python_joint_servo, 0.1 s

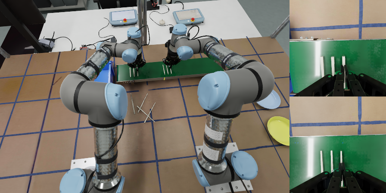R joints 94 -57 82 -116 -88 6, 681 -185 93, 0 0 -100, 0 -100 0, 4. L joints -105 -131 -70 -70 91 -15, 686 60 92, 0 1 -100, 0 -100 -1, 5. Camera 9 54 946, 46 -3 -89, -10 -100 -2
right.servo_j([1.644, -0.993, 1.428, -2.028, -1.541, 0.097])
right.gripper.move(0.004)
left.servo_j([-1.839, -2.294, -1.214, -1.215, 1.596, -0.257])
left.gripper.move(0.005)

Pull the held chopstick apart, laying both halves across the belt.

right.gripper.move(0.014)
left.gripper.move(0.016)
